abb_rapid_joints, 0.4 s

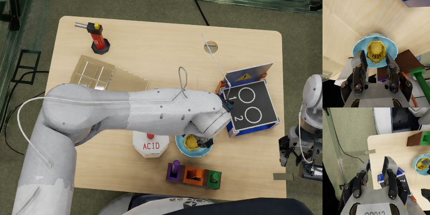R joints 45 -68 -86 -104 -107 -16 -61, 268 -286 152, -49 5 -87, 10 99 0, 36. L joints 14 -86 15 -82 -6 33 -66, 332 -39 51, -3 -1 -100, -67 -74 3, 54. Camera 125 50 1030, 29 2 -96, 8 -100 0
T_ROB_R: MoveAbsJ [44.9,-68.0,-85.9,-104.5,-107.0,-16.4,-61.4], vmax, fine, tool0;
T_ROB_R: g_MoveTo 35.9;
T_ROB_L: MoveAbsJ [14.1,-86.4,14.7,-81.8,-5.6,33.2,-65.7], vmax, fine, tool0;
T_ROB_L: g_MoveTo 53.9;

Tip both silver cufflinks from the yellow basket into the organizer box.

T_ROB_R: g_MoveTo 36.4;
T_ROB_L: MoveAbsJ [14.2,-86.5,14.7,-81.6,-5.6,33.2,-65.6], vmax, fine, tool0;
T_ROB_L: g_MoveTo 19.5;
